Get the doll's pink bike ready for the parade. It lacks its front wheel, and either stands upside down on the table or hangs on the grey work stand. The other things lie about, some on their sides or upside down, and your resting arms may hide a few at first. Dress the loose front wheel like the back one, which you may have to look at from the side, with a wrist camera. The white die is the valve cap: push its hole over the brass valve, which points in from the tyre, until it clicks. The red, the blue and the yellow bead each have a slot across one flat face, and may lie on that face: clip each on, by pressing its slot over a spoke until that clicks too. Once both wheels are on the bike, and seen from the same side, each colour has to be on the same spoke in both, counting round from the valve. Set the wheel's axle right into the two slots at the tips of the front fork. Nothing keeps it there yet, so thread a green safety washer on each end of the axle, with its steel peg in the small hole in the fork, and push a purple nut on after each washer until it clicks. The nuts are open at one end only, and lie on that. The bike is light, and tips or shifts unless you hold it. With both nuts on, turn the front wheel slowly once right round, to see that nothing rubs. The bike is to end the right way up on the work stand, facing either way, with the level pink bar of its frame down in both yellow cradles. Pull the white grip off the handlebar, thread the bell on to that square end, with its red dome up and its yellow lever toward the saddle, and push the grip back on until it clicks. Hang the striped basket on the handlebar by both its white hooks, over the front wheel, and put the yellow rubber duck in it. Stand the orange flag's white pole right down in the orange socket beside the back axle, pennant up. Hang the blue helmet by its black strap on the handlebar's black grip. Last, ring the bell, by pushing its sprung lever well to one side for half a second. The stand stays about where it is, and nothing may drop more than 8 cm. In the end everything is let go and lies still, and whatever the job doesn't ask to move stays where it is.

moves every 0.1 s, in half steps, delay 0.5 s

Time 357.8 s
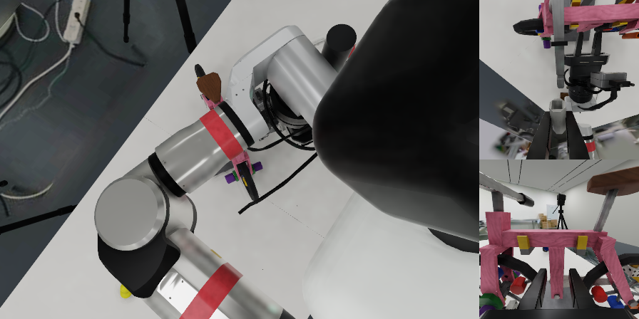C580 R504690302409504460460499592032e591633337 L529653289501600502459498591019e474595240

R591532581520494465500 L437538424504500502500
R590532584518494466500 L446532423
R588530585518496466500 L448518419
R591532586520496465500 L459506439
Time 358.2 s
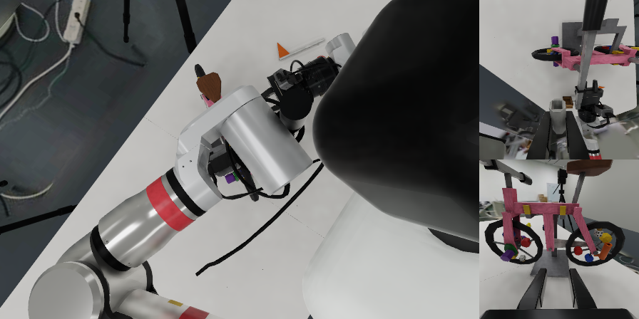C580 R522697318414530459457499590032e600621345 L514652271502599510459491591019e462594217

R590530584518494466500 L471502457
R590530584518494466500 L487500480
R589530587521496467500 L496500493
R584528579519496471500
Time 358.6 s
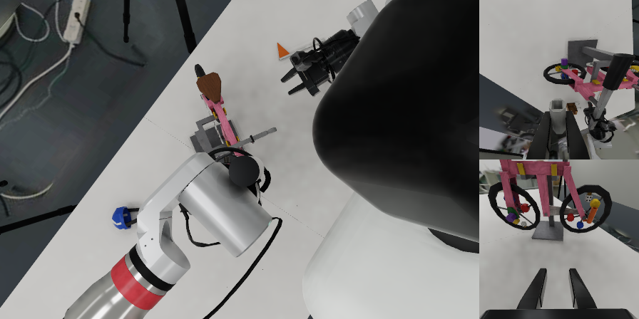C580 R541704335426555462453499589032e603610351 L503657255501599512460489591019e458593195

R578524573515496473500
R556518554512496478500
R536512536507498486500
R517506515503498493500e508504497
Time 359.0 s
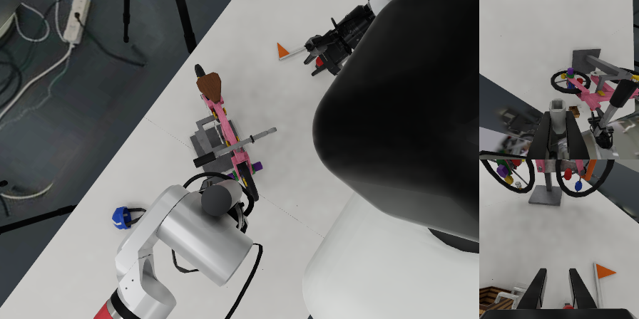C580 R559710351443576468450499587032e603604353 L499657250501599512459489591019e459589185

R508502504e511502498
hold
R503498505
R503498505
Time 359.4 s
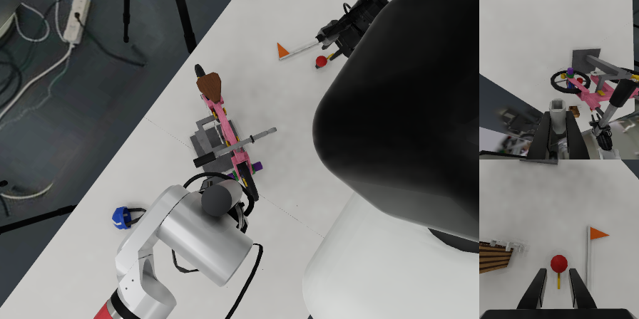C580 R571714362456586473448500586032e602603353 L499657250501599512459489591019e459589185

hold
hold
hold
hold
